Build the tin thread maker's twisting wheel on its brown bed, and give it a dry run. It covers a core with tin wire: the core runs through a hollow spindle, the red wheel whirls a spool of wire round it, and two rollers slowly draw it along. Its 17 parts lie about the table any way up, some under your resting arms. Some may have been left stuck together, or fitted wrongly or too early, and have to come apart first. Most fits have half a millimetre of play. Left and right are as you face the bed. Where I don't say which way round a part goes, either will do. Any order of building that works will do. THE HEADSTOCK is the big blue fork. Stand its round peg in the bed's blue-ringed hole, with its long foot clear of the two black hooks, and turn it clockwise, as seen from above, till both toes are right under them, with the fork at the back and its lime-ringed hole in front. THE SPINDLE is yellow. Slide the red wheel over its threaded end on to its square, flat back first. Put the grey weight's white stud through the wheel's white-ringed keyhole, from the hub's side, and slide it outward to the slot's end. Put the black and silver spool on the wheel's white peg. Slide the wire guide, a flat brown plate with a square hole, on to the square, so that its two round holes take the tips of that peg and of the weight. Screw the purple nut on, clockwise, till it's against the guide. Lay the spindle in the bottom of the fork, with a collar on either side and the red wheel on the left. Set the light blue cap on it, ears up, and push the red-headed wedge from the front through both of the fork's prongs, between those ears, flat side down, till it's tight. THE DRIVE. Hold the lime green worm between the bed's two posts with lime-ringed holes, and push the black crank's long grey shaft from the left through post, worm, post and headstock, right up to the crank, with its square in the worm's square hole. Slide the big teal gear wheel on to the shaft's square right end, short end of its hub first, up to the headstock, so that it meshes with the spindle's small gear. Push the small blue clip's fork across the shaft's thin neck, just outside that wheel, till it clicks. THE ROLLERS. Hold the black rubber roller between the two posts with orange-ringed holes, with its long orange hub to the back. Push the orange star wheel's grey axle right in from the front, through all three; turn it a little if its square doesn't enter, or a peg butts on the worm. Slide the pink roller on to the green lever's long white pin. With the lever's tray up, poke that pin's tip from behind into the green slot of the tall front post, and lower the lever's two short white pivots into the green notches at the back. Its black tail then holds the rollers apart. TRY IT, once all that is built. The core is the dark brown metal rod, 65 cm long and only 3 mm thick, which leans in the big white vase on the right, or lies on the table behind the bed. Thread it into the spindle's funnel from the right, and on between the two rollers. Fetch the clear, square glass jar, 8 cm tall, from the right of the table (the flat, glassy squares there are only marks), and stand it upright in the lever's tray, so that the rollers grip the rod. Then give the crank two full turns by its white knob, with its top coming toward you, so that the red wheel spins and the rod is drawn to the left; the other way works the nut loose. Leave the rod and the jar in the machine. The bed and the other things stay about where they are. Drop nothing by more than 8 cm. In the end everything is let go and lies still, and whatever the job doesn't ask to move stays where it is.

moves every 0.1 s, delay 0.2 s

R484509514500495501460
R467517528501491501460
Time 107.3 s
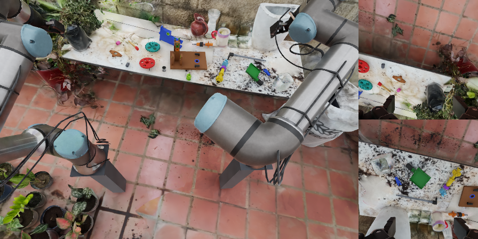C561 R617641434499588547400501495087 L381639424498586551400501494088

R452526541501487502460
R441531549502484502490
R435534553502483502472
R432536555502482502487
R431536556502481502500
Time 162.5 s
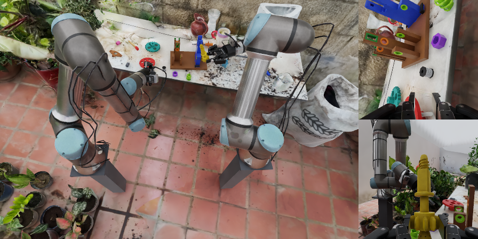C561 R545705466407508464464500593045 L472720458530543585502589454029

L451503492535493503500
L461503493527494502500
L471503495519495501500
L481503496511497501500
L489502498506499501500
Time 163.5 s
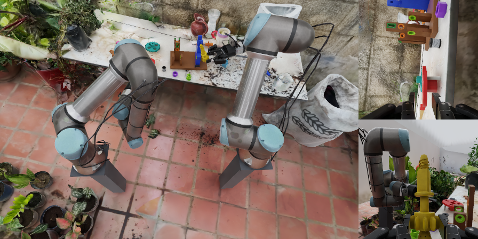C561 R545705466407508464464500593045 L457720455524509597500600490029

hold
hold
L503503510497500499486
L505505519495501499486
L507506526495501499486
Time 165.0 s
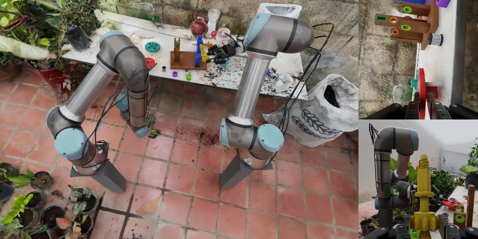C561 R545705466407508464464500593045 L460724468526514596501599485016

hold
L500500500500500500491
L500500500500500500491
L500500500500500500491
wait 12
R500483486 L500487498
R500466473501498500490 L500475497
R499450459506490500490 L501459495
R499440451511482501490 L502448494
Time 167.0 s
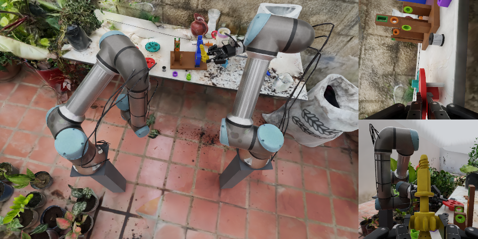C561 R545704465407508464464500593045 L460722468526514596500599486009

R497439450517471501490 L506434494
R495441451521463502490 L510423494
R494453464525458502490 L516415493499501497491
R493464476526455503490 L520411491498502494491
R493483497527453503490 L527411489493507482491
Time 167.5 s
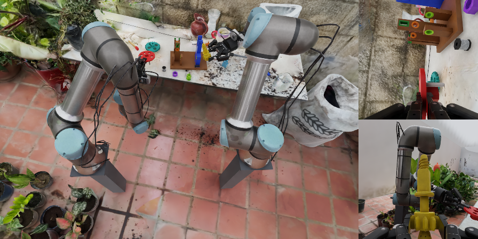C561 R544687451419514444442487580045 L462704467526514596501599486009

R492499514527452503490 L532411487489511472491
R493516535523459503490 L539415485484515462491
R492528551519467502490 L543418483480518456491
R494526544512478502490 L548424481476519454491
R495520533508487501490 L552430480473520453491
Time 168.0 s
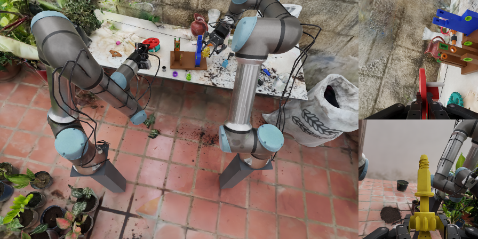C561 R542684454451531419414468539045 L472678464539515591523594475009

R497512519504493500490 L555438478469521454491
R498506509502497500490 L558444477467521455491
R499503504 L560451477464521457491
R499502502 L561457476462521459491
R500501501 L562465476460522461491
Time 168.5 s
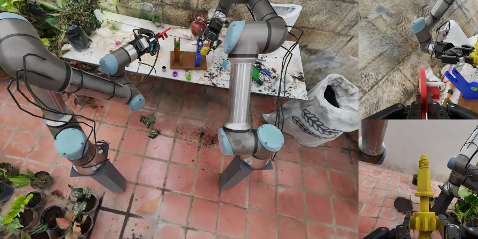C561 R541689462460536416411465528045 L489659458564515575553562442009

L562471475458522464491
L562479475456522467491
L562485476454523469491
L561492476452523472491
L559497477451524475491
